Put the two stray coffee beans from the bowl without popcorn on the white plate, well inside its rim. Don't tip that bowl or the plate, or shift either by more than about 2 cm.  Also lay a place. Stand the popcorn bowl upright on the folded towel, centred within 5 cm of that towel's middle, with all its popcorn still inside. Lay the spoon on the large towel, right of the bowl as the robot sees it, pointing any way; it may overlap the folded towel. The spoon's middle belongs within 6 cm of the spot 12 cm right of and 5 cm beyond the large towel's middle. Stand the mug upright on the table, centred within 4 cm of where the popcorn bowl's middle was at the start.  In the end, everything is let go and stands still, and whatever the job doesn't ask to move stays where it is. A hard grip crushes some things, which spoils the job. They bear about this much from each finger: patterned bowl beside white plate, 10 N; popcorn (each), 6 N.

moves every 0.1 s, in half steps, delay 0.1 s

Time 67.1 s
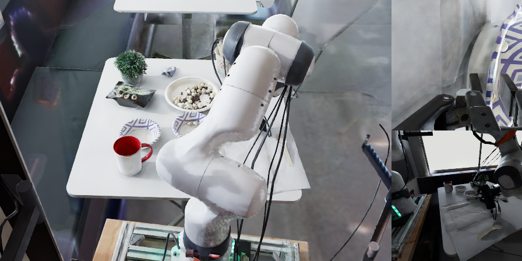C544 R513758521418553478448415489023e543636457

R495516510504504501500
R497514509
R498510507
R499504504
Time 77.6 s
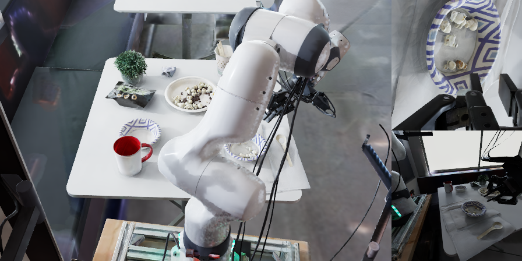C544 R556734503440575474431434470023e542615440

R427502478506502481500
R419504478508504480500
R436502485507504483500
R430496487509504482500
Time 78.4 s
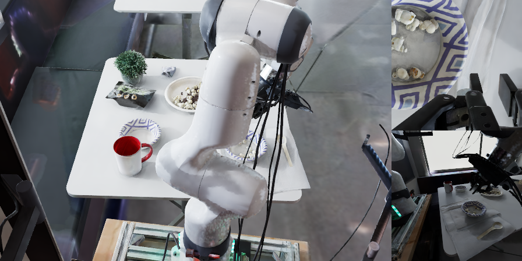C544 R534733496452584476423446466023e527602428

R425490495512506486500
R416490494513506483500
R432492499512506486500
R428490498512506486500
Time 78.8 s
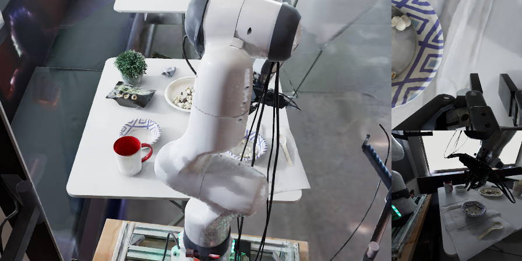C544 R525732493457587478420451465023e521598422

R425488497512508486500
R415488496514508485500
R433490501513506487500
R429488500513506487500
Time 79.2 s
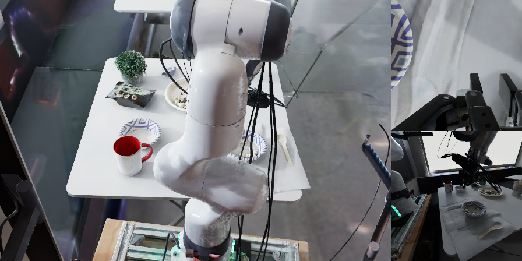C544 R513732490463591480417458464023e515595415

R426486499513506487500
R413486499514506485500
R429486502513506489500
R425486502513506487500
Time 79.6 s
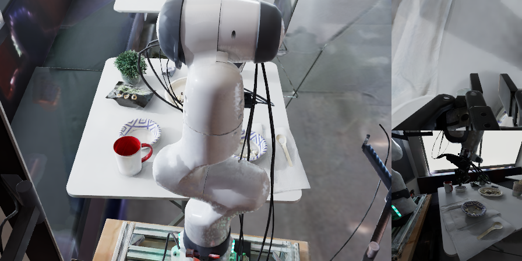C544 R503731487469593482414465462023e510593409

R423484502515506487500
R411484500515506487500
R427486503513506489500
R425486502513506489500
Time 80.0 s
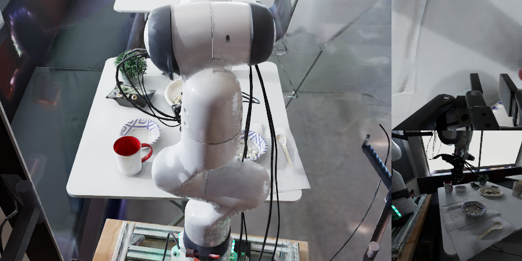C544 R490730484477596485412473461023e505592402

R421486503513506489500
R410486500513504489500
R426486505512504492500
R423486504514504491500
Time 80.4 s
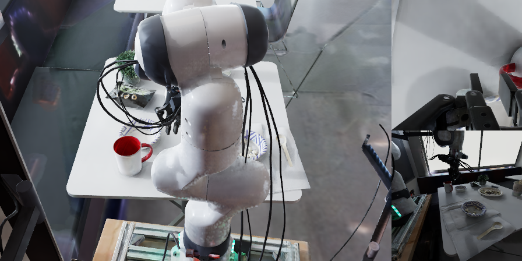C544 R481729482482598488410479461023e502591397

R419486503513504489500
R408488501513502487500
R423488504511502490500
R419488503511502490500
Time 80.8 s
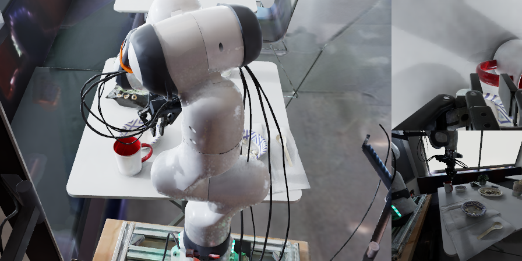C544 R470729479488599491409486461023e500591394

R415488505513502489500
R402488503513502489500
R416488507510502492500
R408486507511502494500
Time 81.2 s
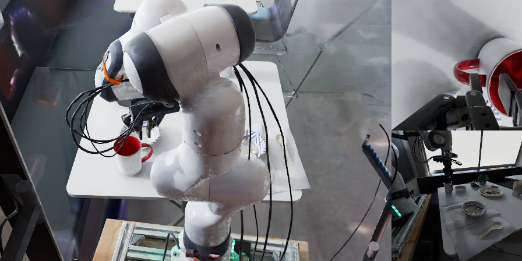C544 R459729476497600495408496461023e497592392

R409486511511502494500
R404488510509502495500
R404492510508500498500
R418494512
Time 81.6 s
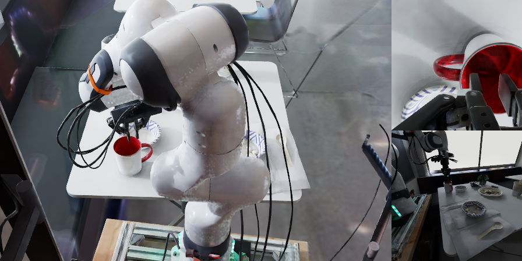C544 R452728474504600500408503461023e496592392

R426494512503502503500
R433494514
R435494513501502504500
R437494512
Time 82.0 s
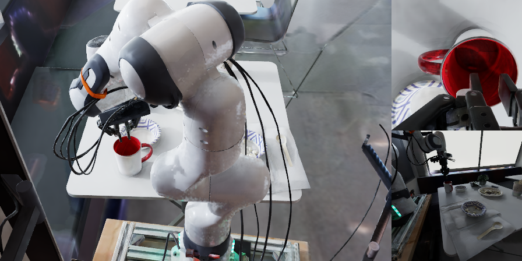C544 R446728474507600502408507461023e495592394

R439494512501500504500
R440494511
R442492510
R444492510499502504500
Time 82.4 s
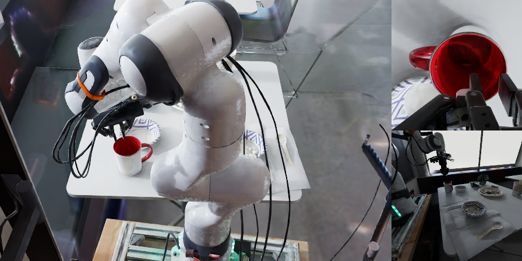C544 R442728473508600503408509461023e494592396

R451492510
R455492511
R461492511
R464490512
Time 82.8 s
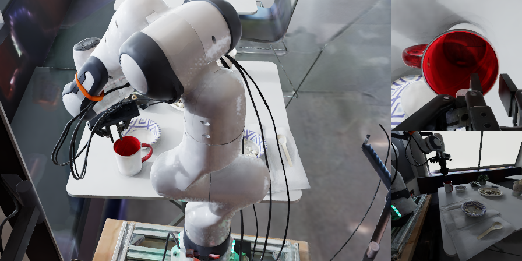C544 R441728473509600504408509461023e494592397

R466490511
R466490511
R469492508
R478496503
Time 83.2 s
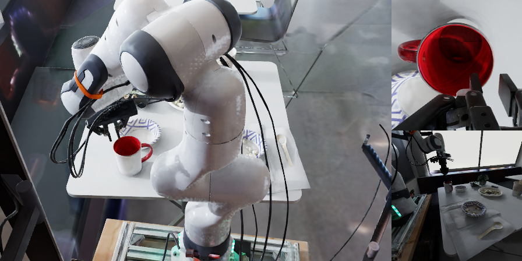C544 R438727475507600504408508462023e494592398

R487498500
hold
hold
R506500498
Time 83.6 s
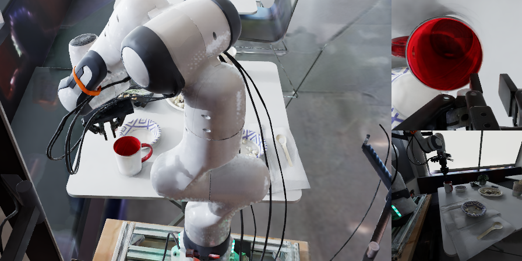C544 R435727475506600502408506462023e495593401

R506500500
R506500500
R506498500
R504498501
R504500501
R504500499
R504500499
R506516492
R510534484
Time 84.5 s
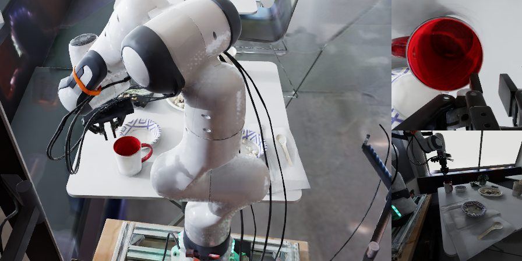C544 R436727474506600502408506461023e495593401

R509552482
R502560487
R493552492
R488550496500500506500
